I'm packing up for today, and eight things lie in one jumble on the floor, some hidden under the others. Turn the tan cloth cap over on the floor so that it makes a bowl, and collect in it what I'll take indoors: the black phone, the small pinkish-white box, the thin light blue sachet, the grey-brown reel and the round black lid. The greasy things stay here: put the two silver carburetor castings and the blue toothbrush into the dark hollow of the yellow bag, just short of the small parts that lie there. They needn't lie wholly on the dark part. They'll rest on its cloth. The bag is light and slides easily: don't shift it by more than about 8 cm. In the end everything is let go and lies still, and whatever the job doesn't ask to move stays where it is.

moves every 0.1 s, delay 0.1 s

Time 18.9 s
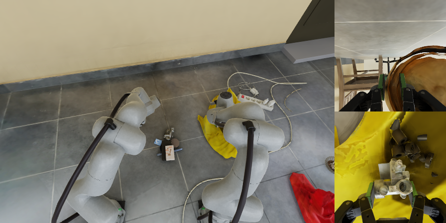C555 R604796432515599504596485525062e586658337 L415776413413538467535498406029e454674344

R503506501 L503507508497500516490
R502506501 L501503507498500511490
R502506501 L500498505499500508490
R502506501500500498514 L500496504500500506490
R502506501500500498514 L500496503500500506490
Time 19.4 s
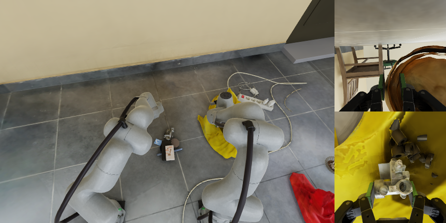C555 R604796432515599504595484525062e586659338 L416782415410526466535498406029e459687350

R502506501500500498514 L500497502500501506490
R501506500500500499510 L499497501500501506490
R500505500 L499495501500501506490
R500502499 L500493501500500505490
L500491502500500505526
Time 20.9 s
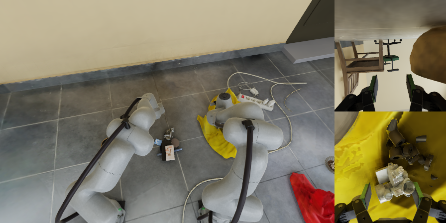C555 R605798433517598505595483525076e586660339 L416781415408521467534500406055e461690350

hold
hold
hold
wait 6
R500493498499500500506 L510492503
R500486498499500500505 L520483507
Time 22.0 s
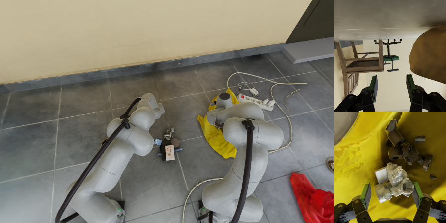C555 R605797433517598505595482525076e586659338 L416781415408520467534500406055e461690350

R499471498499500500505 L522478506501499498500
R497459498 L522475504503498495500
R494451498 L519475500504497493500
R479456494500500503500 L511477493506494489505
R465464491499501505500 L507479487508492485505
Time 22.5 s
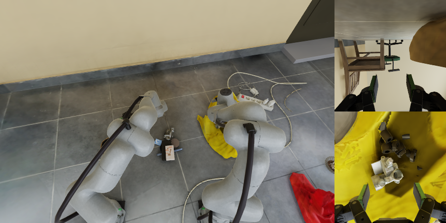C555 R606784433520598505595479524081e584655333 L422775418408524468533503406055e461687348

R456474488499502506500 L503483483509492483500
R450486486499504506500 L499486481510492482500
R447494486499505506500 L497489479511492481500
R445500485499506506500 L497490477512491481500
R459502488499505505500 L499493480510493485500
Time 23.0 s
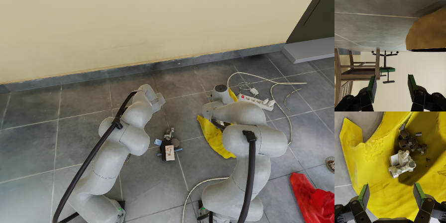C555 R590777429517598504596482521081e579650326 L421769416416541465540505408060e455675344

R459501489499505505500 L500493480510493486506
R457500489499506506500 L501493480510493485506
R451499488499506506500 L502493479511492483506
R460499490499505505500 L502494482509493486500
R458498489499505505500 L502491482510493485500
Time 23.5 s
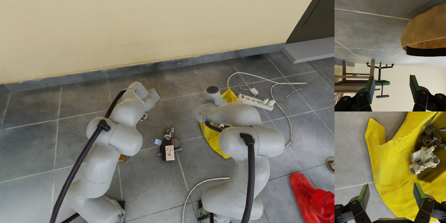C555 R576778426515599504597485516081e576649324 L419766412424555466545507411066e448664338

R456498488499506506500 L502490482511492485500
R451498487499506506500 L502490482512492483500
R460498490499505505500 L503491484510493486500
R458498489499505505500 L502490484510492485506
R456498489498505506500 L503489483510492485506
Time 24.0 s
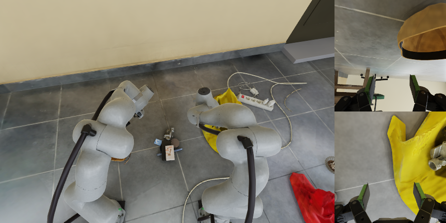C555 R563778423513599503598487512081e573648323 L418763408434567468551509414066e441655330

R451498487498506506500 L503489483512491483506
R461498490498505505500 L503491485510493486500
R459498489499505505500 L503489485510492486500
R456498489499506505500 L503488484511492485500
R450498487499506506500 L504487484512491483500
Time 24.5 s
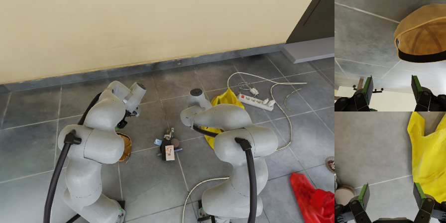C555 R550778419510599502599490507081e570648322 L416760405445578471556509418072e434649322

R459498489499505505500 L504489487510493486500
R458498489498505505505 L503487485510492486506
R457498489498505506505 L504487485511492485506
R451498488498506506500 L504486485512492483506
R460498491498505505500 L505488488510493486500
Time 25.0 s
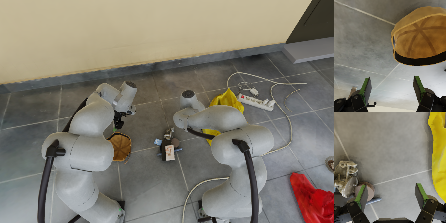C555 R536778416508600502600492502086e567648322 L415757402458587476562509422078e428644312

R457498490498505505500 L504486487510493485500
R454498491498506506500 L505485487510493484500
R449499490498507506500 L504484487511493483500
R458499493498505506500 L504486489509495485500
R459503495498504505500 L504485489509495485506
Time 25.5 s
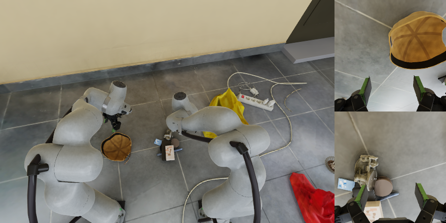C555 R522778411506600502600495497086e564648321 L414754398471594482568507427078e421641302

R463507497498504505500 L505486490509495486506
R464509499498504505500 L505486491509495486506
R464511500498504506500 L505487492509496487500
R467512502498504506500 L505487493508496488500
R471511504498503506500 L505488494507497490500
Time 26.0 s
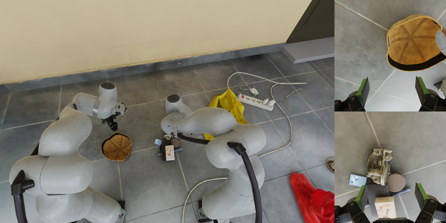C555 R514779408505600502600495494086e562648321 L413752395482598488572505431084e416640293

R476508506498503505500 L505487494507496489500
R480506507498502505500 L505487494507496489500
R483504507499502505500 L504486494508496488500
R484504506499502505500 L503485493509496487500
R485504506499502505500 L504484493509495487500
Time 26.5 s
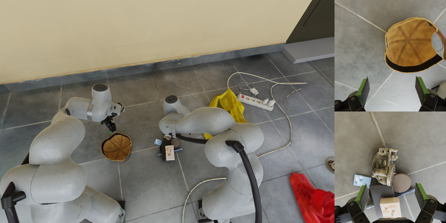C555 R512780408504600501600496493086e561649323 L412750394489599493574503433084e413639287

R485504505499502505500 L504484493508496488500
R487504505498501504500 L505486495506497491500
R491503504 L506488498505498493500
R495502503 L507490500504498494500
L507492502504498495500
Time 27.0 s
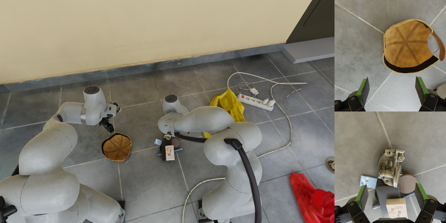C555 R508781409500600500600500490086e561650325 L412748391495600497576501435084e410640282

L506492502504498495500
R502498498 L506492502504498495500
R503498498 L504492500503499496500
R503498498 L502493499502499497500
R503498498 L502496499
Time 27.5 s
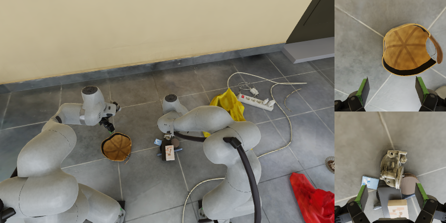C555 R508782410500600500600500491086e560651326 L413747392499600499577500436084e409640280

R503498498 L501498499
R503498498
R503498498 L501502500
R502497498 L500502501
R501497498 L500502501
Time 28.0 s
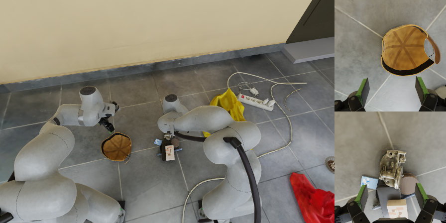C555 R508782409500600499600500491086e561651326 L414746391500600500577500436084e408640278

R501498498 L499501502
R501498499 L499501502
R501500499 L499501502
L499501502
R501501499 L499501502
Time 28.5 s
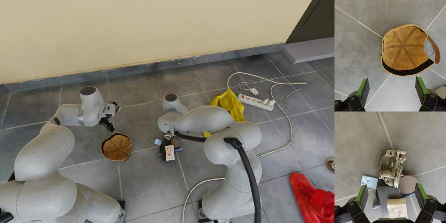C555 R508781409500600499600500492086e561650325 L414746391500600500577500436084e409640278

L499501502
L499501502
L499501502
L499501502
L499501502
L499501502
L499501502
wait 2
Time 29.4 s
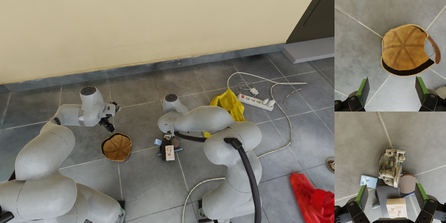C555 R508781409500600499600500491086e561650325 L413747392500600500577500436084e409640279

hold
hold
hold
hold
hold
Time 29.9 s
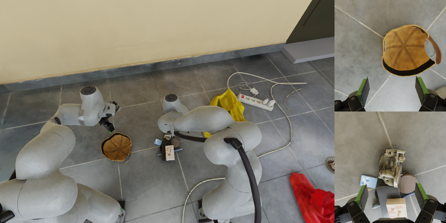C555 R508781409500600499600500491086e561651326 L413747392500600500577500436084e409640279

hold
R500512500
R500524500
R500535500
R499544502
R499548504
R498550506
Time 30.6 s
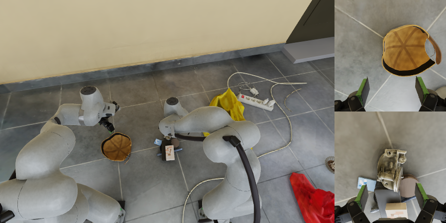C555 R509789407498600499600502491086e560652329 L413747392500600500577500436084e409640279

R498542506
R498533506502499497500
R497522507502499497500
R497514508502500497500
R497509508502500497500
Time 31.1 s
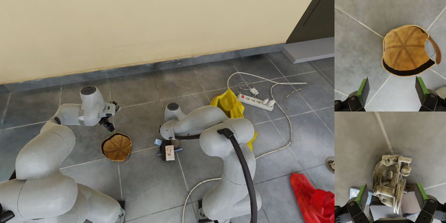C555 R509800407497600498600503491086e559657334 L413747392500600500577500436084e409640279

R498508508502500496500
R498509508502500496500
R498510508502499497500
R497510507501499497500
R498511507501499497500
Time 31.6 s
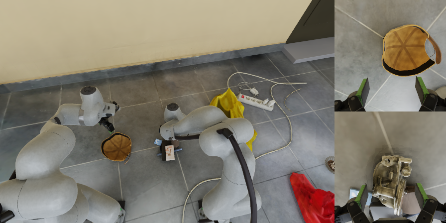C555 R509800407497600499600502491086e559657335 L413747392500600500577500436084e409640279

R498510507501499497500
R498510508501499497500
R498509508501499497460
R498509508501499497460
R497508507501500497460
R497507505501500498460
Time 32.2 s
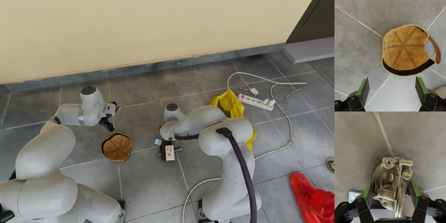C555 R509801409499600500600501491064e558658336 L413747392500600500577500436084e409640279

R499505502500500499460
R501505500499500499460
R502505499499500499460
R502505499
R502505498
R502505498
R502505498
R502498498
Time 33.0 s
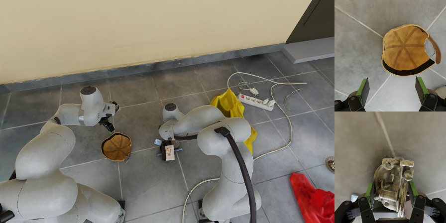C555 R508801410500600501600500492064e558658336 L413747392500600500577500436084e409640279

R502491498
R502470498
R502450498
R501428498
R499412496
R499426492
